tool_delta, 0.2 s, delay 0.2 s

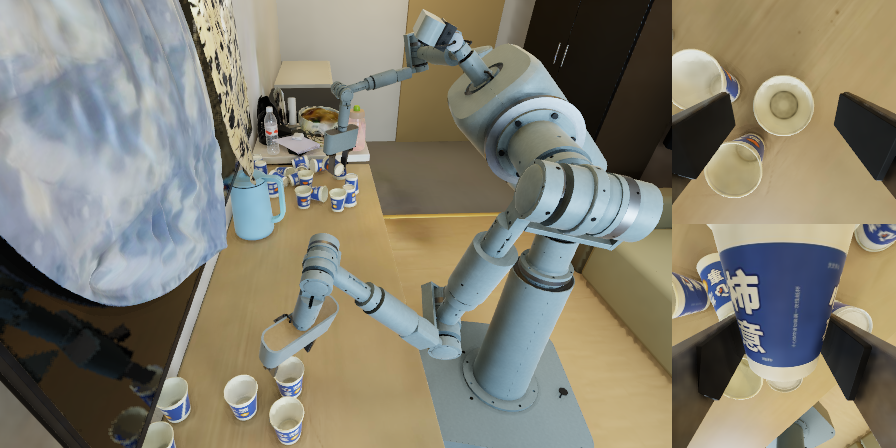R 5 678 1399, -11 99 8, 75 3 66, 57. L -101 683 494, -23 94 25, 74 0 67, 83. Camera 813, 0 57 83, 100 0 0

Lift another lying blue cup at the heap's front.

R499501500500499417497 L495498501500499500499
